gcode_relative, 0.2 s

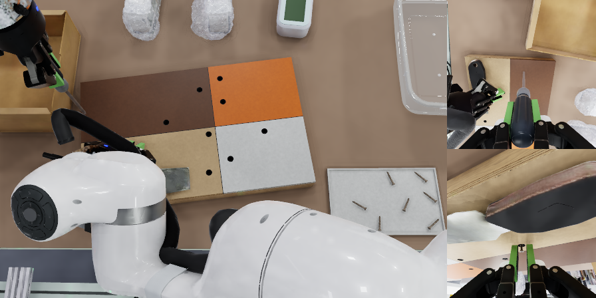R 439 195 60, 53 -13 -84, 25 97 1, 15. L 501 291 240, 1 0 -100, 96 28 0, 27. Camera 153 0 856, 34 3 -94, 1 -100 -3

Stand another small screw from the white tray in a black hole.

T1 G91 G1 X-5.6 Y-18.4 Z15.7 A0.7 B3.0 C-3.6 S20.5
T2 G91 G1 X0.0 Y0.0 Z0.0 A0.0 B0.0 C0.0 S0.0
